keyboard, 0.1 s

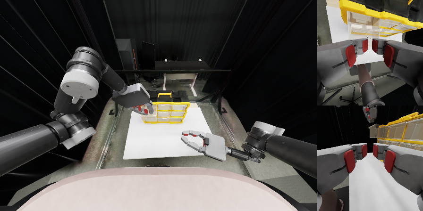R 172 617 256, -93 4 36, 36 0 93, 24. L -62 481 360, 30 92 26, 95 -30 -2, 19. Base. Camera 807, 0 75 66, 100 0 0

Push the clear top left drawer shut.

L> s4
